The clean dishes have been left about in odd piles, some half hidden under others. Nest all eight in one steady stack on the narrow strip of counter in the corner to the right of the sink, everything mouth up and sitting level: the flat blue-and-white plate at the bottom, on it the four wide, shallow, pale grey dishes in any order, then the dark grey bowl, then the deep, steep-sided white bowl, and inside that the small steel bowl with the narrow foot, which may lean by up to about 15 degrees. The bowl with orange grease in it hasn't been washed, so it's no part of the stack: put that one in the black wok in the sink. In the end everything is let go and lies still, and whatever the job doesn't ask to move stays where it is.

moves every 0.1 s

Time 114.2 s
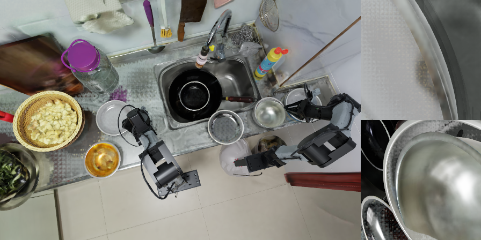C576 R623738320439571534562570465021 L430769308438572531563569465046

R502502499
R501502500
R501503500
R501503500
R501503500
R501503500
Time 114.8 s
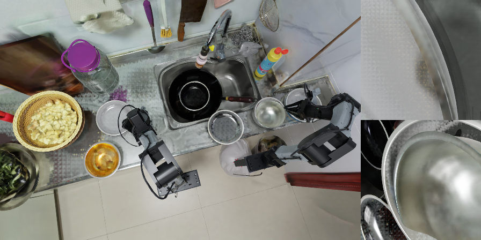C576 R623738320439572534563570465021 L430769308438572531563569465046

R500503500
R500502500
hold
hold
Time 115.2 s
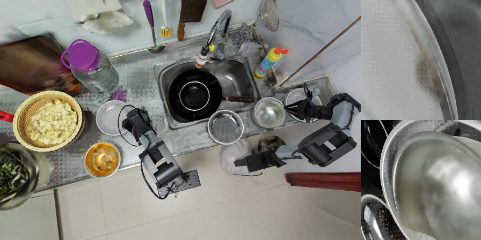C576 R623739320439572533562570465021 L430769308438572531563569465046

L501501499500500500460
L502502498500500500460
L504504497499500499478
L505506496
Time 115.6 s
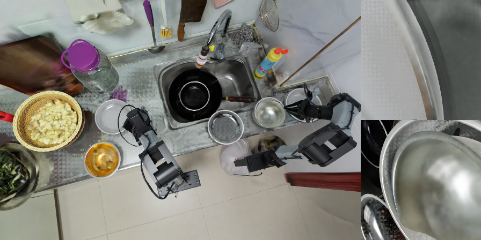C576 R623739320438572533562570465021 L430769309438572531563570465005

L505506496
L505506496
L505506496
L506506496
L508490496
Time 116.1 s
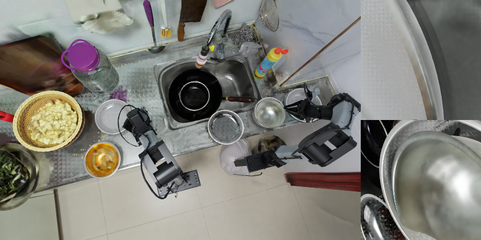C576 R623739320438572533562570465021 L430769309438572531563570465005

L510474497
L522470501
L532472508504499502496
L539474514506499503496
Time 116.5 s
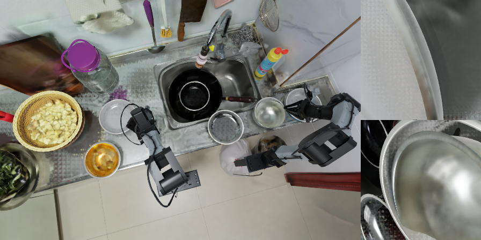C576 R623739320438572533562570465021 L438764308441575530564566460005

L527480508505497503496
L526484503504495503496
L531486501503495503496
L539485504504497503496
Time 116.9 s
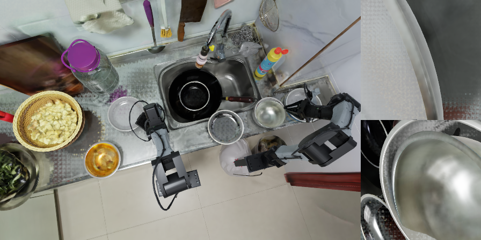C576 R623739320438572533562570465021 L449762311441575530563566459005

L528485504506496503496
L527485501506497503496
L532486499504498502496
L540485500504501502496
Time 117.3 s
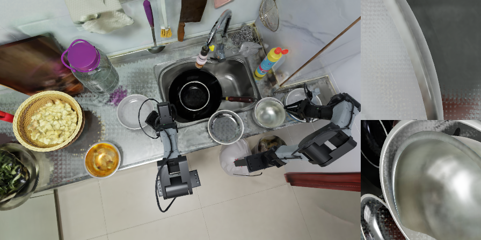C576 R623739320438572533562570465021 L461761312442575532562566456005

L529486501505499502496
L528484502507500503496
L531483500506501503496
L539482501506504502496
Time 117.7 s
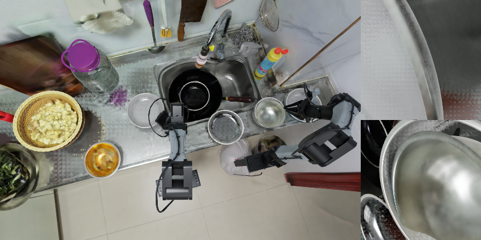C576 R623739320438572533562570465021 L473760312444575535558566452005

L528483501506502502496
L528482502507503502496
L532481502507504502496
L540480502506507502496
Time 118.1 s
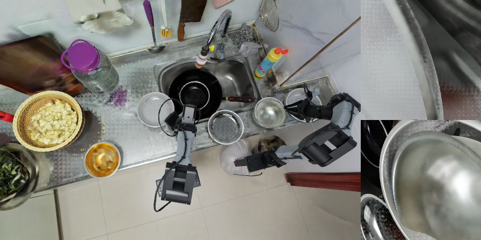C576 R623739320438572533562570465021 L484758312448575540554565447005

L529481503507504502496
L529481502507505501496
L532481499507506501496
L540481498507508501496
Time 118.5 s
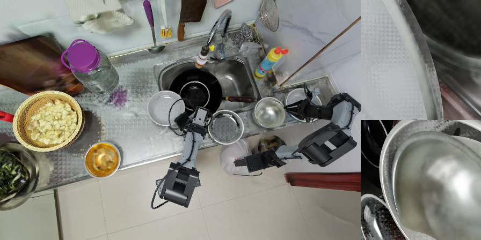C576 R623739320438572533562570465021 L496757311452575546548566442005

L529482500507505501496
L528482498507505501496
L531483495506507501496
L539483493506510500496
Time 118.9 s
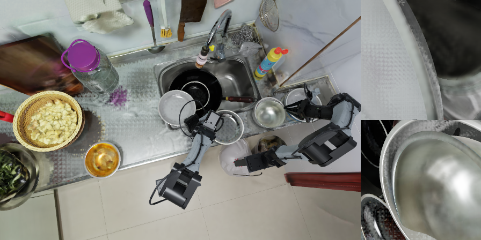C576 R623739320438572533562570465021 L508755310458575551540566437005

L529484496506507500496
L529484494506507500496
L532484490506508500496
L538485487506511500496
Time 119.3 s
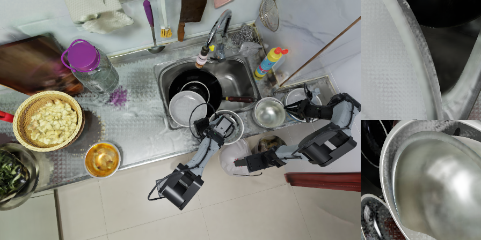C576 R623739320438572533562570465021 L520754306465575556532566432005

L528485492506507499496
L526486490506507499496
L529487486506509499496
L536488481506511500496
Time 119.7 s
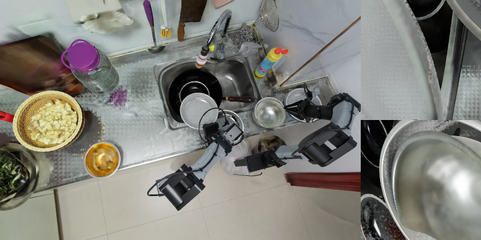C576 R623739320438572533562570465021 L531753302474575561523566429005

L526488486505508499496
L526487487506507499496
L528489484505509499496
L535490479505512499496
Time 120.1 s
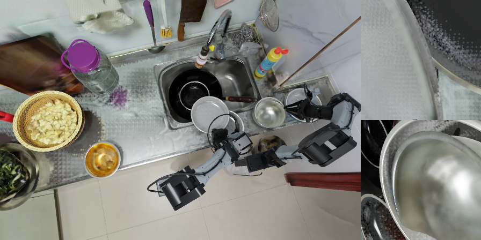C576 R623739320438572533562570465021 L541752296483574565514567427005

L525492484504508500496
L523494485504507500496
L523494485504507500496
L525494485504508500496
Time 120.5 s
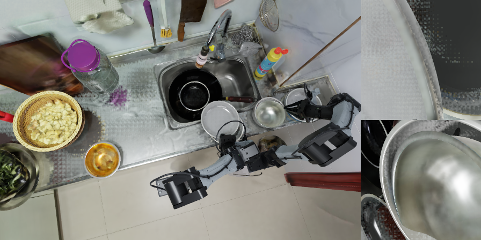C576 R623739320438572533562570465021 L550752290491574566505567426005

L521494488504507500496
L516494491504505500496
L510498494504503500496
L508501497505502499496
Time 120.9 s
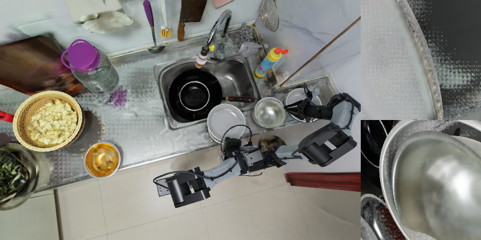C576 R623739320438572533562570465021 L556752287496574567500567426005

L505503498505501499496
L501505497504501501496
L496508497503500503496
L495510496503500503496
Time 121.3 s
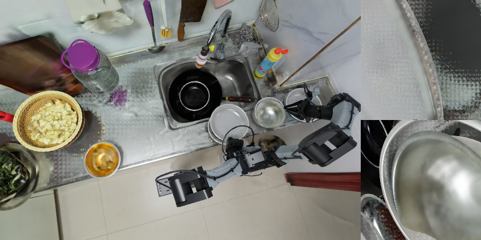C576 R623739320438572533562570465021 L559753287499574567501567426005

L494511496503500503496
L493509496503500503496
L491506496503500504496
L491504496503500504496
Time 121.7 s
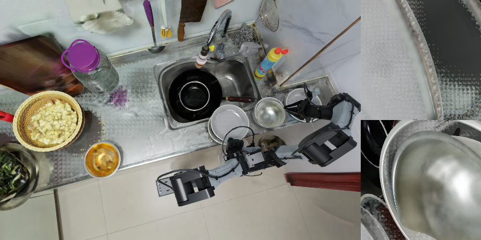C576 R623739320438572533562570465021 L560755286500574568501568426005

L491504497503500503496
L491504497503499503496
L491503497503499503496
L491503497503499504496
L491503497503499503496
L491503497503499503496
